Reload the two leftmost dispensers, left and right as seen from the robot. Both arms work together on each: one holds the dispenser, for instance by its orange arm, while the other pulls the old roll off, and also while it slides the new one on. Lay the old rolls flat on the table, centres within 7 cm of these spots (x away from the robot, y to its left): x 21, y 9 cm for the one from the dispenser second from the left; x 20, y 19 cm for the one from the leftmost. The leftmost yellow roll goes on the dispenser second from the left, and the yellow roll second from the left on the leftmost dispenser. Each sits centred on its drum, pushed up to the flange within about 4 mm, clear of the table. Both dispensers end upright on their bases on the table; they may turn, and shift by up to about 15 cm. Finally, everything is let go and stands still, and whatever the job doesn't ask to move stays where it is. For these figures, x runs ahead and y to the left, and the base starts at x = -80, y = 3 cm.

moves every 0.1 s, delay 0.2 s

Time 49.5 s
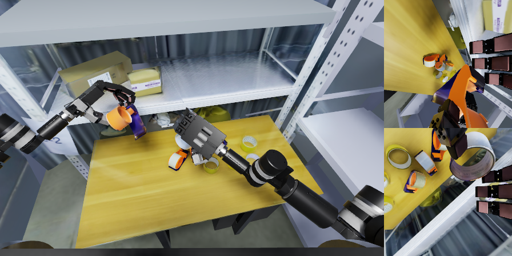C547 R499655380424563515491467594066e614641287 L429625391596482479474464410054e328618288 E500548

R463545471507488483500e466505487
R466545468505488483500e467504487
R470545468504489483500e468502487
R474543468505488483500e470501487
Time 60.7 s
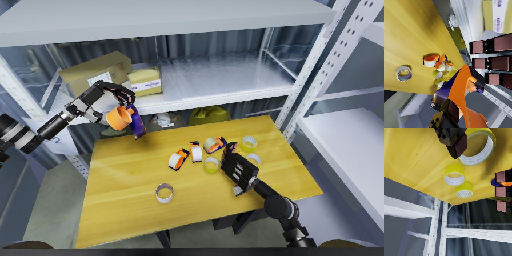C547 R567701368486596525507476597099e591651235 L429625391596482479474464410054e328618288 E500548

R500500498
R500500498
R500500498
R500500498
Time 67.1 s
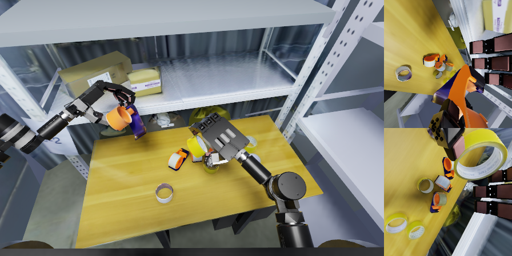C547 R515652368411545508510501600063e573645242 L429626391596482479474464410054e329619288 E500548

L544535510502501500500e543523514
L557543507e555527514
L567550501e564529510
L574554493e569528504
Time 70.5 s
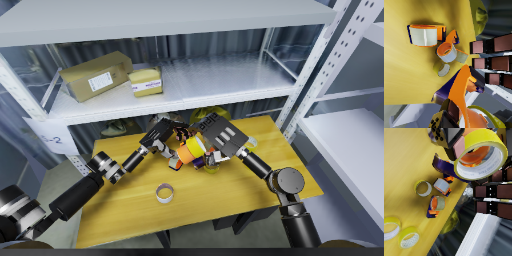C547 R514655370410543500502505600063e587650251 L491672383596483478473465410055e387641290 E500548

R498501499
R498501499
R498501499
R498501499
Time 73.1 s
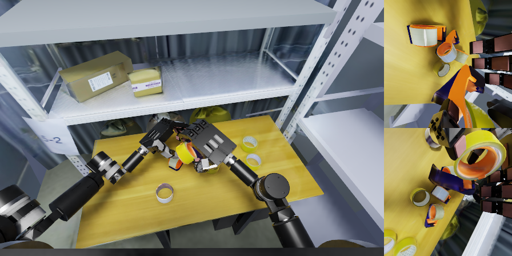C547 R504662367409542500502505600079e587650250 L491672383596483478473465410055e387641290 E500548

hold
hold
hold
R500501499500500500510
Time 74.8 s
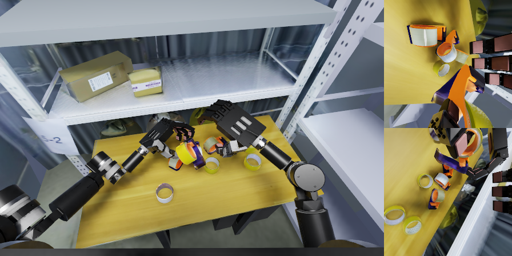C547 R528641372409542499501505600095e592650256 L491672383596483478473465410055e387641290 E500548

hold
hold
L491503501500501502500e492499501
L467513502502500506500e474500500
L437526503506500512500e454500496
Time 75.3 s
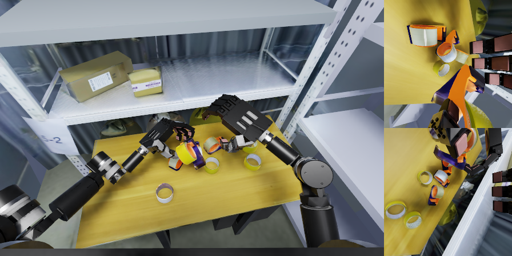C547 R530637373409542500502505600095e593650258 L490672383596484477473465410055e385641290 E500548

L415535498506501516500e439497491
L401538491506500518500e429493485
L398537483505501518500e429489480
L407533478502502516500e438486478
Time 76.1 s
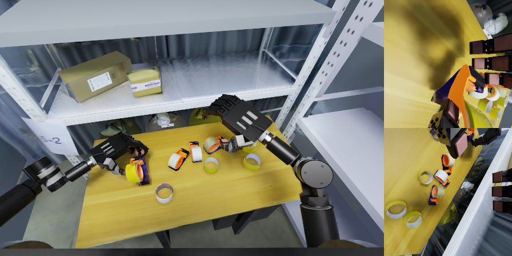C547 R530637374409542499502505600095e593650258 L425696374593526475484467407054e342635279 E500548

hold
hold
hold
L501506500500500501500
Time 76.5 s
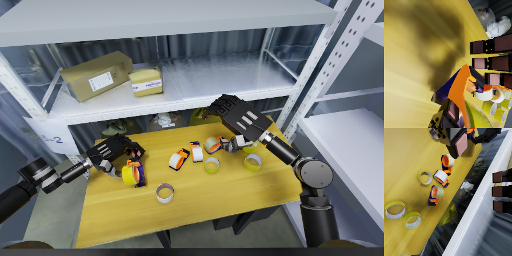C547 R530637373409542500502505600095e593650258 L425696373593527475484467407054e340634278 E500548

L501512500500500502500
L502514500500500503500
L503514500500500503500
L503514500499500502500e515509497
L502509500e513509495
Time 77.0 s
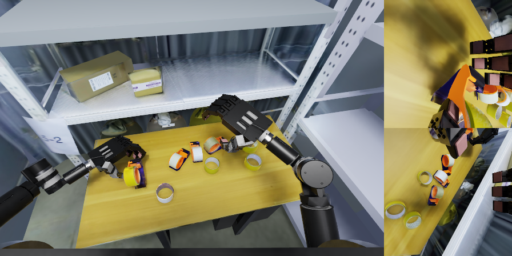C547 R530637373409542500502505600095e593650258 L425701374592530475486466407054e342635279 E500548

L501507505500500501500
L501508509
L501508511500500501500
L501509511
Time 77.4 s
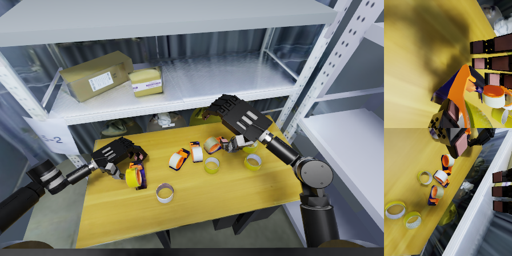C547 R530637373409542500502505600095e593650258 L426705375592531475486465407054e347638279 E500548

L501507509500500501500
L502508508500500502500
L502510509e521503509
L502510509e524502511
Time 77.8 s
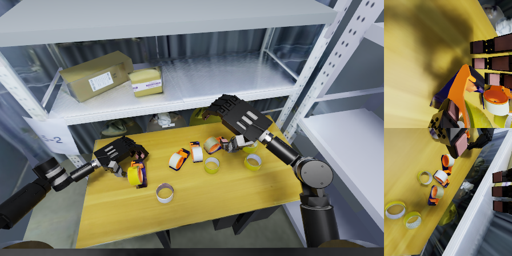C547 R530637373409542500502505600095e593650258 L426709379591533475487465407054e353638284 E500548

L503509508500500501500
L503510508500500502500
L503511507500500503500
L503511507
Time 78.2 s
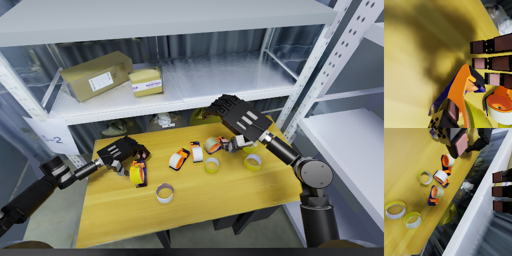C547 R530637373409542500502505600095e593650258 L427714383590535475488465407054e362638289 E500548

L502508505500500502500
L502507504500500503500
L502510503500500503500
L503507504499500503500e515496509
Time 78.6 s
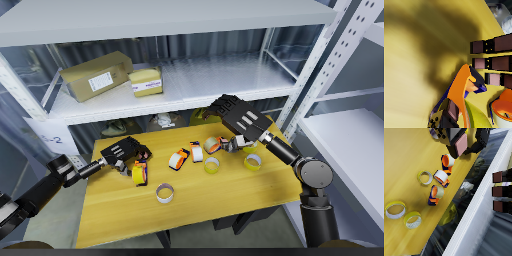C547 R530637373409542500502505600095e593650258 L428717385589538475489464407054e369637293 E500548

L502503503499500503500e503499501
L500501502
L500502500
L500502500500500500515
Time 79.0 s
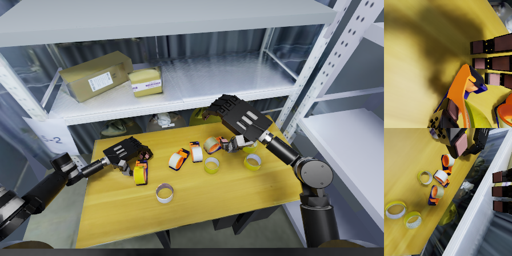C547 R530637373409542500502505600095e593650258 L428720386587542474490463408054e373636296 E500548

L500501500500500500515
hold
hold
hold
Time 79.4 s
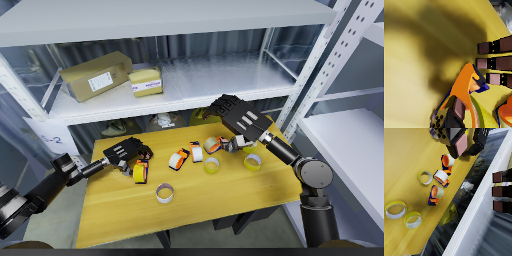C547 R530637373409542500502505600095e593650258 L428720386587542474490463408069e374635296 E500548

hold
hold
L500500500500500500512
L500500500500500500512
hold
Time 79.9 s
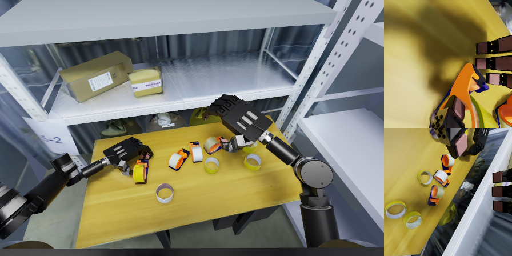C547 R530637373409542500502505600095e593650258 L428720386587542474490463408072e374635296 E500548

hold
hold
hold
hold
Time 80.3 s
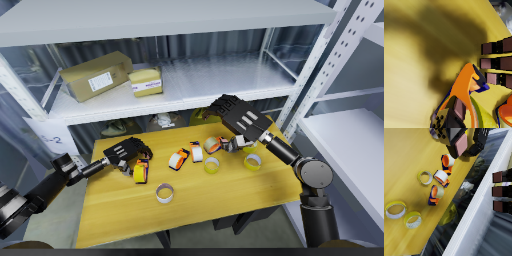C547 R530637373409542500502505600095e593650258 L428720386587542474490463408079e374635296 E500548

L500500500500500500512
L500500500500500500512
hold
hold
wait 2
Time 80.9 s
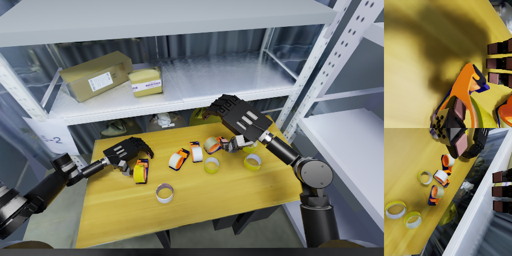C547 R530637373409542500502505600095e593650258 L428720386587542474490463408091e373636296 E500548

hold
L499500497500500500509
L498500494500500500509
L493500492500500500509
L489500492500500500505
L492501495
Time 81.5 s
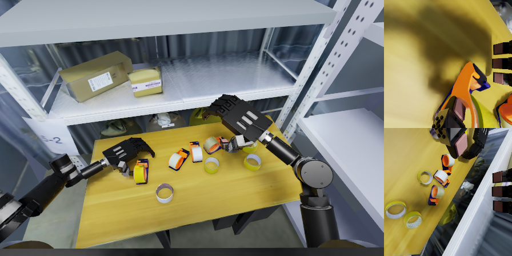C547 R530637373409542500502505600095e593650258 L427720384587542474490463408104e369637293 E500548

L493498496
L491494495
L489494495
L491481497
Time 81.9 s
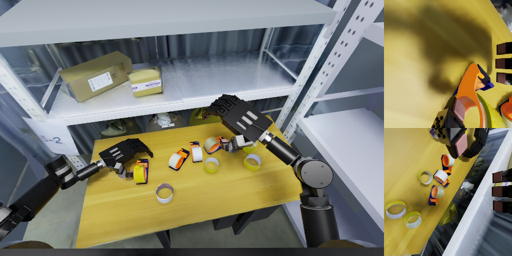C547 R530637373409542500502505600095e593650258 L424719382587542474490463408105e364638289 E500548

L492468497
L494458497
L497451499
L498451500
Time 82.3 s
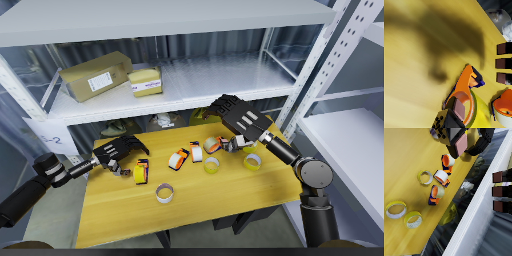C547 R530637373409542500502505600095e593650258 L421709381588541474491463408105e351637282 E500548

L498453500
L499474500
L499494501
hold
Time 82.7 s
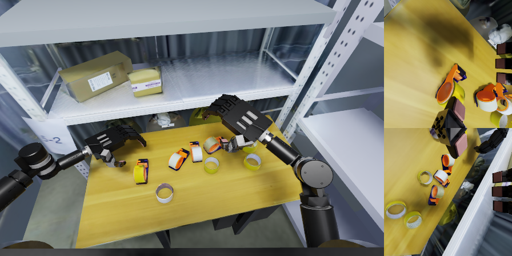C547 R530637373409542500502505600095e593650258 L420690380587541474491463408105e337631280 E500548

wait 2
B499495496
B497491493
B496486490
B495482489
B493480487
B493479486
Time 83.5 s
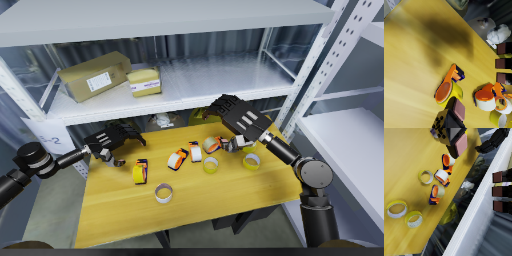C547 R532637373409542500502505600095e594650257 L422689381587542474490463408105e337630280 E500548

B492478485
B492478485
B492478485
B492478485
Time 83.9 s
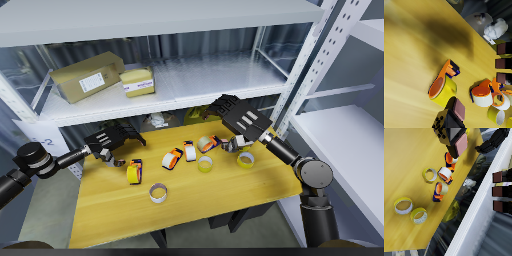C548 R533643368409542499501505600095e597655253 L423694374587542475491463407105e339636273 E500548

B492478485
B492478485
B493478485
B493478485
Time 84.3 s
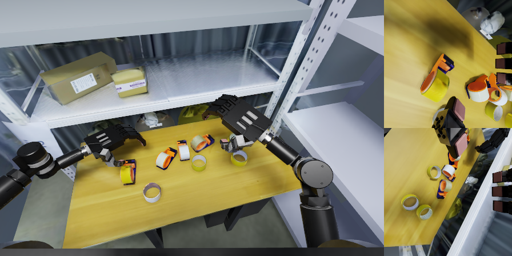C549 R534640367409542498500505600095e599652253 L423692372588542476493463407105e341633269 E500548

B493478485
B492478485
B492478485
B494483489
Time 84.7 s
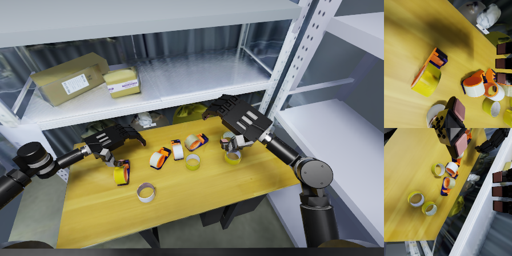C548 R534640367409542499501505600095e597652252 L424691373587542475491463407105e340632272 E500548

B495488492
B497492495
B497495497
hold
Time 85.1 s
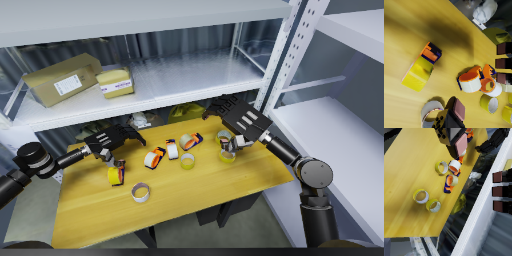C548 R528639369409542498500505600095e593651255 L418690374588542476492463407105e336632271 E500548

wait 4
Le501500501
L502501501500501501500e503500503
L505501503499502501500e506501506
L509501504499503501500e509501509
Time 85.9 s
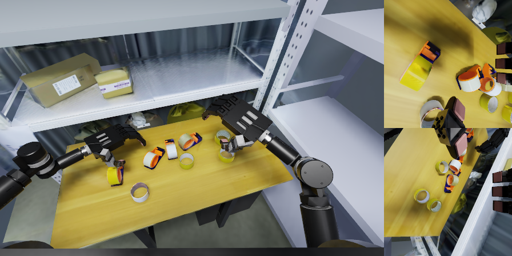C548 R528639369409542498500505600095e593651255 L418691374587542476492463407105e336632272 E500548

L511502505499503502500e512502511
L512503506497503503500e514502512
L513504507497504504500e517501514
L513504508497504505500e519501516
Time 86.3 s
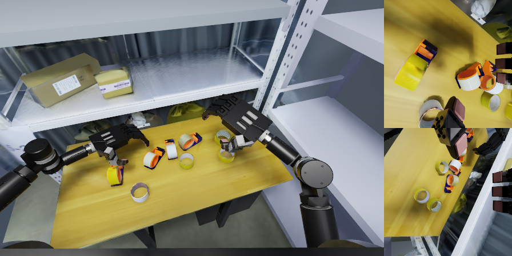C548 R528639369409542498500505600095e593651255 L422692375585544470489459409105e341632276 E500548

L513504509496503505500e521501516
L513504510495502506500e523500517
L513504509494502506500e524499518
L512503510494501507500e526498518
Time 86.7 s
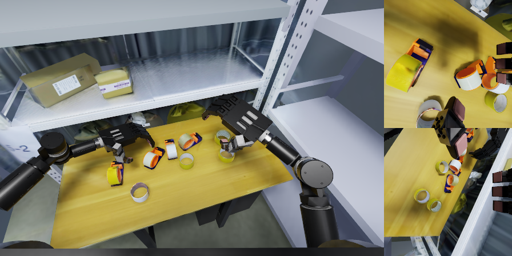C548 R528639369409542498500505600095e593651255 L428694379580547463489452413105e350632283 E500548

L511503511493499508500e527497517
L510502511493499508500e528496517
L508501511494498508500e528495516
L507499511494496508500e527495515
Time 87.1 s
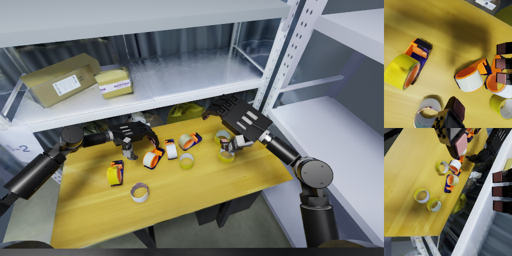C548 R528639369409542498500505600095e593651255 L431696382575551458494442418105e359632290 E500548

L506498511493495509500e528494514
L505496511493494509500e528493514
L505494510495493508500e526493511
L504493510496492508500e525494509
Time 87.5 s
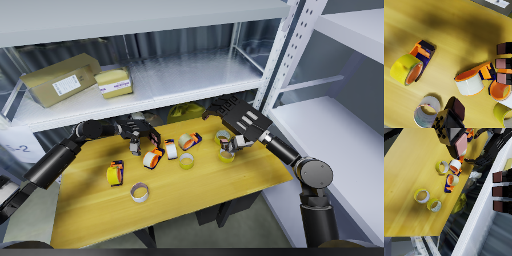C548 R528639369409542498500505600095e593651255 L434696387572555458507434426105e371629296 E500548

L504493509496492508500e525493509
L504492509496493507500e523492509
L503491508497493506500e520493507
L503491507498493505500e517495504
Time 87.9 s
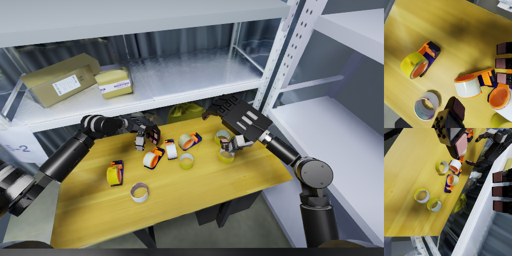C548 R528639369409542498500505600095e593651255 L435693391570561462526430434105e382626301 E500548

L503492505499494504500e514496503
L502493504500495503500e511497502
L501496503500496503500e508497502
L501498502e505497502
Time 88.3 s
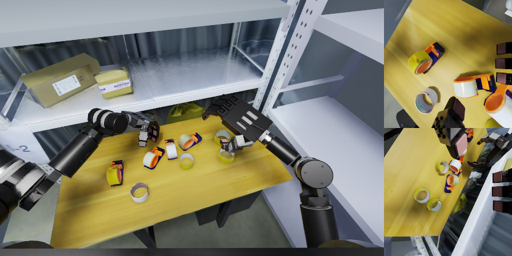C548 R528639369409542498500505600095e593651255 L436689393569564467536430438105e388624303 E500548

Le502498501
hold
hold
hold
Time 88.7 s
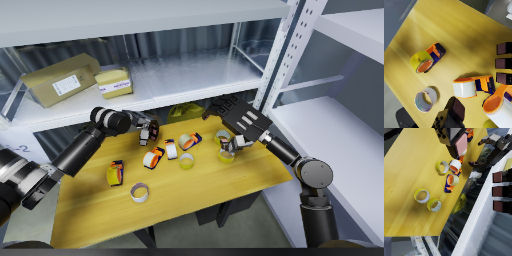C548 R528639369409542498500505600095e593651255 L436689394569566469539431439105e390624303 E500548

hold
L501506500500500500512
L501512499500500500512
L501514499
L502514499
L502514499
L501514499
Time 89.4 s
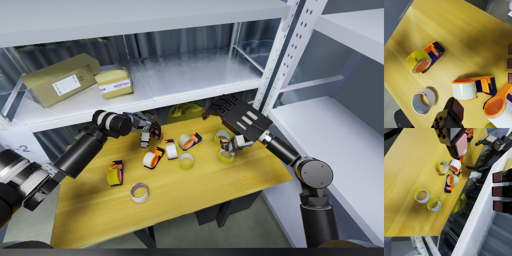C548 R528639369409542498500505600095e593651255 L436693394569566469539431439117e391624303 E500548

L501510499
L501510499
L501513499
L500514499
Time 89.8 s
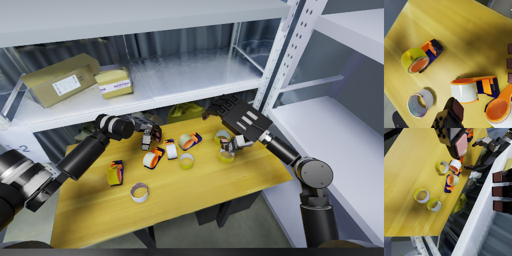C548 R528639369409542498500505600095e593651255 L437698394569566469539431439117e393624302 E500548

L500514500
L501512500
L501510498
L501510496
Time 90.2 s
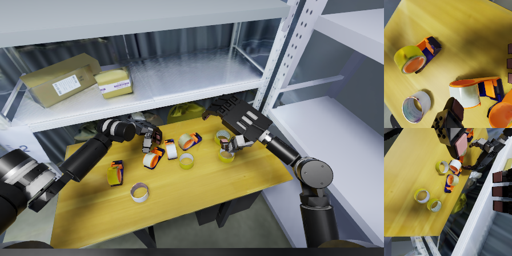C548 R528639369409542498500505600095e593651255 L437704394569566469539431439117e395624302 E500548

L499507494
L497503493
L492501493500499500500
L489501494500498500500
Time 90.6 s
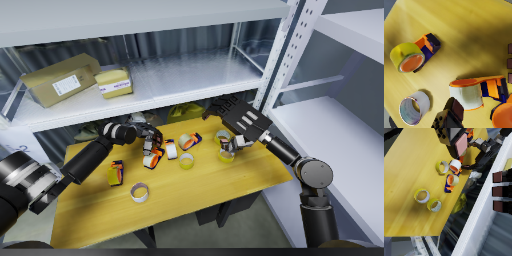C548 R528639369409542498500505600095e593651255 L437707392569566469539431439117e395626301 E500548

L492501496
L492501495500499500500
L489500494500498500500
L492501496
